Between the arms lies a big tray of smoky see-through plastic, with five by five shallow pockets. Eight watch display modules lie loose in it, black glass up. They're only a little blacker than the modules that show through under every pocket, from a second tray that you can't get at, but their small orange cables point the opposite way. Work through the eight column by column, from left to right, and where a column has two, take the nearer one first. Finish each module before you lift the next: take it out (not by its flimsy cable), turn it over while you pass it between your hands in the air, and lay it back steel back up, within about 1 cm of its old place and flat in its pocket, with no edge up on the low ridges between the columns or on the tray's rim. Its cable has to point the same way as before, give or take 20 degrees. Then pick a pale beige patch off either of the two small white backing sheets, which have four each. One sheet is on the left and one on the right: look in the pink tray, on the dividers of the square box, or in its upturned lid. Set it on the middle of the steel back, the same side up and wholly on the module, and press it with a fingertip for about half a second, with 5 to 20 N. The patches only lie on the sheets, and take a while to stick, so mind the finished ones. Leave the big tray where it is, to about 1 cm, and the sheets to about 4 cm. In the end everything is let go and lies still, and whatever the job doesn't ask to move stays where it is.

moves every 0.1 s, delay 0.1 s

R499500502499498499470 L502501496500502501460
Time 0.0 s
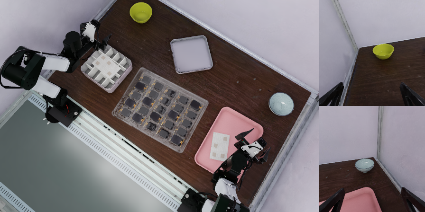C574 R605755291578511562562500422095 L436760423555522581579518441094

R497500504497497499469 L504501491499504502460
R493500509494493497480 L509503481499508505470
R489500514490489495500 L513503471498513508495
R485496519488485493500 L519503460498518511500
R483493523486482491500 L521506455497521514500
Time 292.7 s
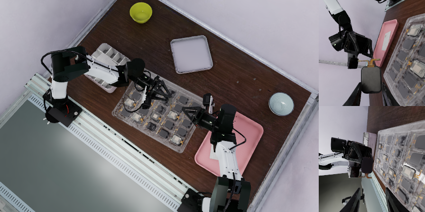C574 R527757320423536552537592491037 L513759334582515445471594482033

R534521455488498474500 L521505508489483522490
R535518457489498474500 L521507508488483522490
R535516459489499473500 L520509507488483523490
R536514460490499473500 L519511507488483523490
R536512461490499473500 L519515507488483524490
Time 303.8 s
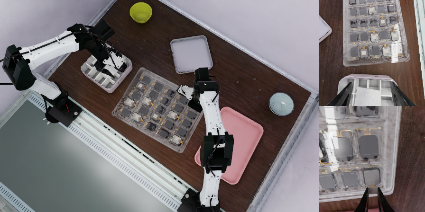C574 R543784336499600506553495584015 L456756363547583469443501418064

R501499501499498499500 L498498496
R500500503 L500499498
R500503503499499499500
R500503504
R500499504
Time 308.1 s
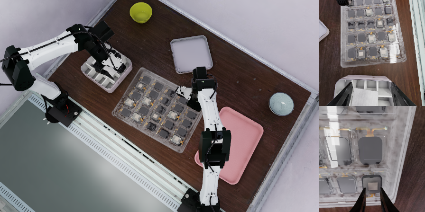C574 R543788336500600501550499587023 L456756362547582467442500418064

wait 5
R500500500500500500482
R500500500500500500482
R500500500500500500490
hold
hold
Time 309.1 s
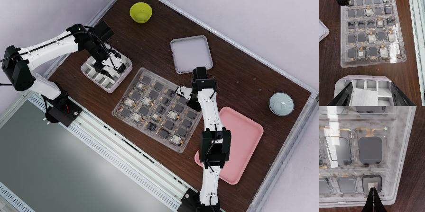C574 R543788336500600501550499587001 L456756362547582467442500418064

R500500500500500500505
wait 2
R500503499
R500506497498500500500
R500508496
R500511495496500500500
R500513494496500500500
R500515493496500500500
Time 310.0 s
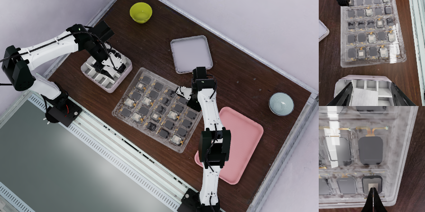C574 R543789336500600500550500587002 L456756362547582467442500418064

R500511494497500500500
R500513493496500500500
R500516491495500500500
R500517491495500500500
R500519490494500500500
R500522488493500500500
R500523488493500500500
R500525486492500500500
R500528485491500500500
R500529484491500500500
R500531483490500500500
R500534481489500500500
R500535481489500500500
R500537479488500500500
R501540477487500500500
R501541477487500500500
R501543475486500500500
R501546474485500500500
R500500500500500500500
hold
R500500500
hold
R500485502504500500500
R500468506508500500500
R500455507511500500500
R500441509515500501500
R503443506514500503500
R507453502512500505500
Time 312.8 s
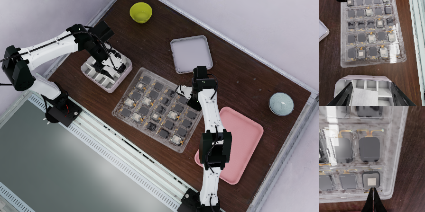C574 R543782337500600505549495587002 L456756362547582467442500418064

R512462493508500510500
R516468485505500515500
R522464478505499521500
R523456476507498525500
R519453475508497526540
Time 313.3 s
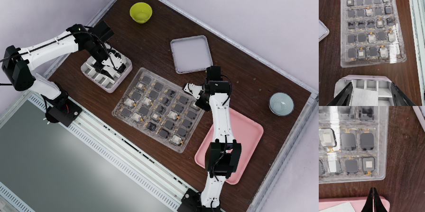C574 R549771334489599512551495586002 L456756362547582467442500418064

R513454476508496526540
R502468481506495520540
R493480487504495515523
R488486492503496510518
R488488495503498507506
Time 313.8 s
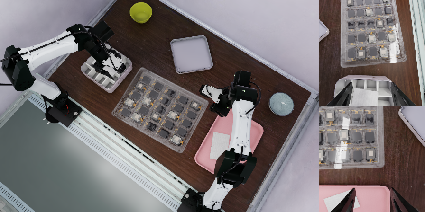C574 R557761328469593518551501586061 L456756362547582467442500418064

R491489496503499505500
R492489496503499504500
R494490497503499503500
R496491499503500502500
R498496500
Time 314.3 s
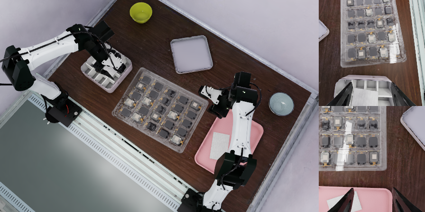C574 R555758327465592519549501587064 L456756362547582467442500418064

hold
R501503501
R502503502
R502502502
R502502502
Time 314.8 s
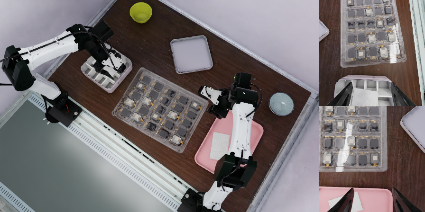C574 R554757327463591519549501587064 L456756362547582467442500418064

R502502502
R502502501
R501501501
hold
hold
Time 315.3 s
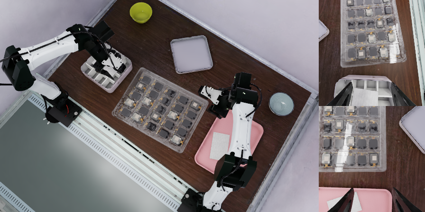C574 R554758327464591520549500587064 L456756362547582467442500418064

hold
hold
hold
hold
hold
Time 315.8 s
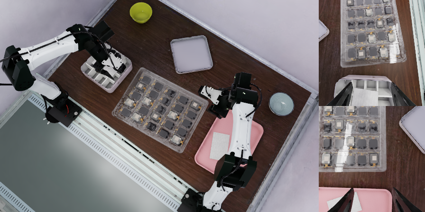C574 R554758327464591520549500587064 L456756362547582467442500418064

hold
hold
hold
hold
hold
